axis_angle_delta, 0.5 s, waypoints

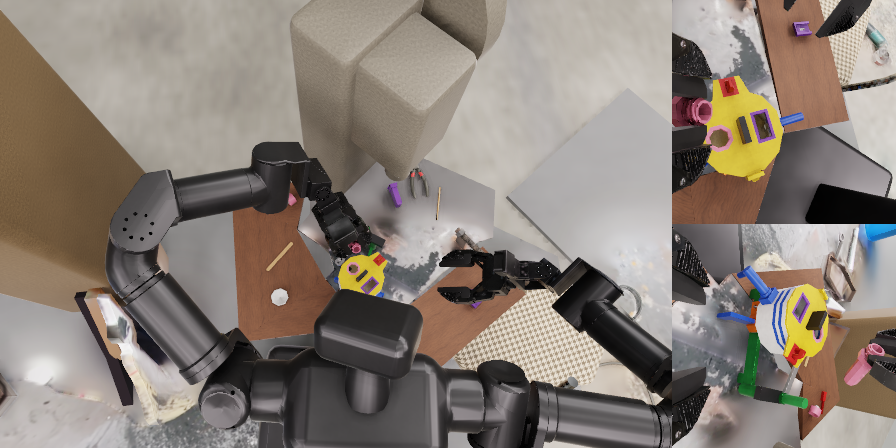R 280 -199 181, 6 82 -57, 100 -8 0, 55. L 323 20 258, -29 -39 -87, -53 83 -20, 24. Camera 20 58 1302, 32 1 -95, 6 -100 1

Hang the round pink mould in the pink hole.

right position: 0.0 0.0 0.0; rotation: 0.15 -0.93 0.35 0.1; gripper: 5.5
left position: -2.0 -0.1 0.2; rotation: -0.46 0.87 0.18 38.0; gripper: 0.0
